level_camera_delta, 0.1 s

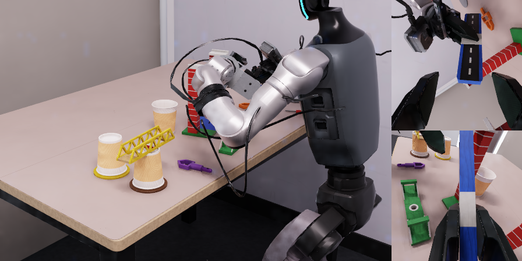R 139 433 1447, -83 24 -50, -55 -24 80, 13. L 106 382 1363, 33 29 90, -56 83 -6, 60. Camera 564, 0 37 93, 100 -1 0

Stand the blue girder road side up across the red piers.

R500500500500500500487 L496508513490499505501
